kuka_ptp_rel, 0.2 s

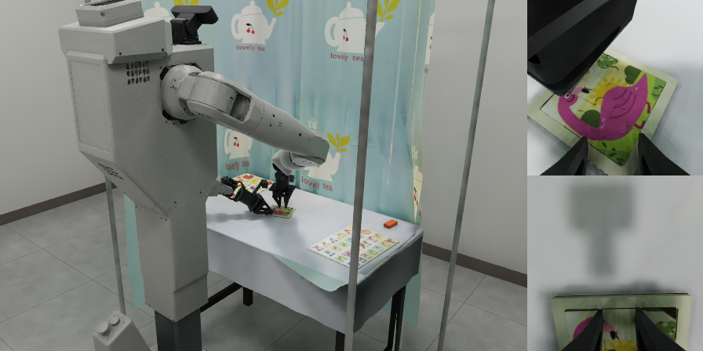R joints -60 -18 94 64 -116 -43 -43, 631 23 17, 15 7 -99, 32 -95 -2, 25. L joints 11 32 -49 -90 32 19 -4, 551 35 17, 66 -49 -57, -61 -79 -1, 39. Torso joints -239. Base. Head 0 51. Camera -948 -1204 883, 72 61 -34, 65 -76 0

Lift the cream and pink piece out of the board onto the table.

R: PTP_REL {A1 -0.36, A2 0.26, A3 -0.31, A4 0.06, A5 -0.88, A6 -0.20, A7 -1.02}
R: GRIP(24.9)
L: PTP_REL {A1 0.01, A2 0.00, A3 -0.02, A4 -0.02, A5 -0.05, A6 0.04, A7 -0.05}
L: GRIP(39.5)
